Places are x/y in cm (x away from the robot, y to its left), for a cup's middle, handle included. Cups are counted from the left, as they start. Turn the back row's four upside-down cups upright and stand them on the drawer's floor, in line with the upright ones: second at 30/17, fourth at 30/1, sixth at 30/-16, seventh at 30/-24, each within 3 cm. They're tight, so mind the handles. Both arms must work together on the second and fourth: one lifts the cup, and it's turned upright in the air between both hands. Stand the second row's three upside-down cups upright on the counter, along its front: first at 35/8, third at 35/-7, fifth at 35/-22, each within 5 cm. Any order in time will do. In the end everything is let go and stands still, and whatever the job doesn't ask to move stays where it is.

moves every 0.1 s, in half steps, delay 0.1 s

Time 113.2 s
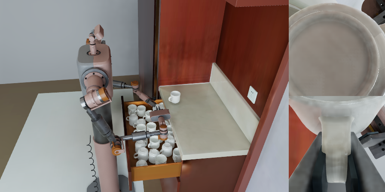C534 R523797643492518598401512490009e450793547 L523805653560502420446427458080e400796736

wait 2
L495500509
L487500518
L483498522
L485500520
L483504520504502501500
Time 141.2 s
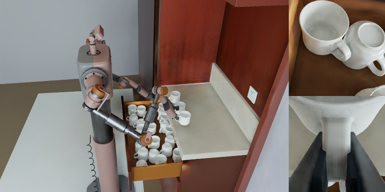C534 R556789599554584508510502401009e494770527 L517821708575566501517482403079e402790763

R508512497498496498492 L498504512508500499500
R508512497498496498492 L501502510506502499500
R508512497 L499502510507502497500
R506510499 L499502508e491502493
R503508496e492508503 L499502508504500499500e491504491
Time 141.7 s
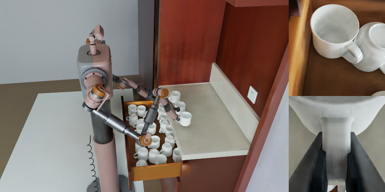C534 R558791599555583508513501401009e493770526 L516821711576564504515489402079e400790763

R502508498e490510503 L501500510506500499500
R502508498 L501500508506500499500
R500508500 L499502506504500499500
R502506498 L499502508504500499500
R502506498 L499502508504500501500
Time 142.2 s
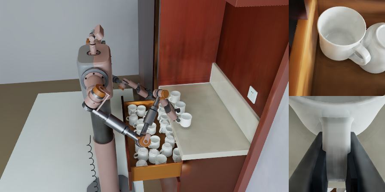C534 R558793599555583508513501401009e492772526 L517822713577563507515493401079e399790762

R502506498 L499502506504500501500
R500504498 L499500506504500499500
R500504498 L499500506
R502506500 L501500506504502499500
R502506500 L501502506e491502493
